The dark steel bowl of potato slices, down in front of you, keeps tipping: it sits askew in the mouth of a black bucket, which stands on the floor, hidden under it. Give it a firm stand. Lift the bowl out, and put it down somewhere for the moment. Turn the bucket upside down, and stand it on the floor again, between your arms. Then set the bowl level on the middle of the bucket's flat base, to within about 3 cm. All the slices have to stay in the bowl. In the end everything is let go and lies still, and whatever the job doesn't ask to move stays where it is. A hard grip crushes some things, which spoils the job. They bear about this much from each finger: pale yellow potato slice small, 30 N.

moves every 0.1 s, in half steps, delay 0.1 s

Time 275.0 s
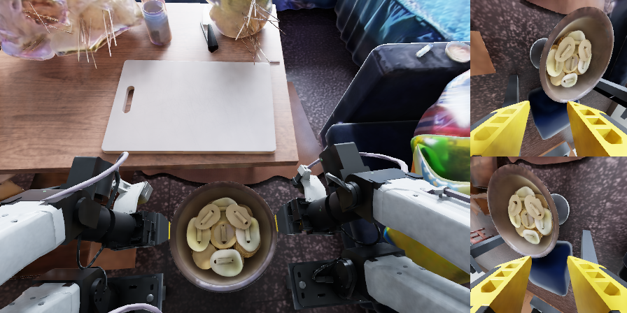C564 R533645278459591497591541506051 L458645272540592503591460509052

R494488516505498504500 L505486519505502497500
R495490512 L506488515505502497500
R498494506 L504492508
L502498501
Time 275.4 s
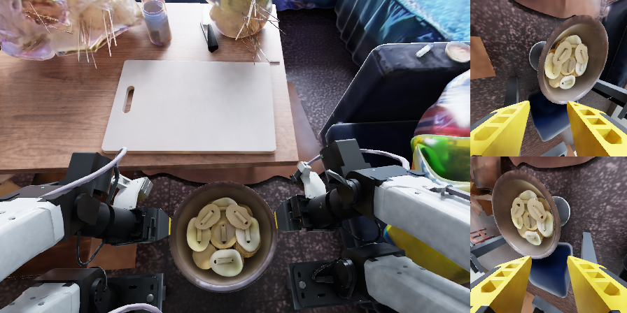C564 R532643280458591498590542508051 L459644274541591505591458508052

hold
hold
hold
hold
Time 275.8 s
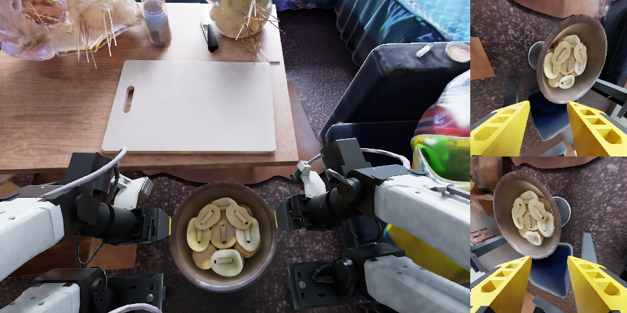C564 R532643280457590498590543508051 L459643274542591505591458507052

hold
hold
hold
hold
